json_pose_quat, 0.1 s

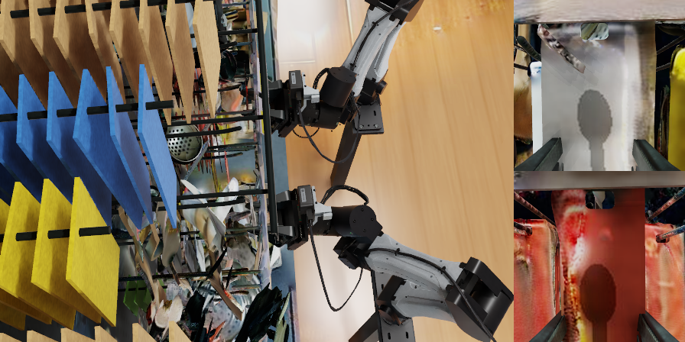R 309 -78 791, 93 0 38, 0 -100 -1, 43. L 311 161 795, 93 3 38, 4 -100 0, 43. Camera 327 534 1895, -2 -39 -92, -100 6 0
{"right": {"position": [0.309, -0.078, 0.791], "rotation": [0.003, -0.557, 0.005, -0.830], "gripper": 0.043}, "left": {"position": [0.311, 0.161, 0.795], "rotation": [0.015, -0.558, -0.010, -0.830], "gripper": 0.043}}

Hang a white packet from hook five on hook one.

{"right": {"position": [0.312, -0.074, 0.792], "rotation": [-0.004, -0.561, 0.002, -0.828], "gripper": 0.000}, "left": {"position": [0.308, 0.184, 0.791], "rotation": [-0.001, -0.561, 0.005, -0.828], "gripper": 0.000}}
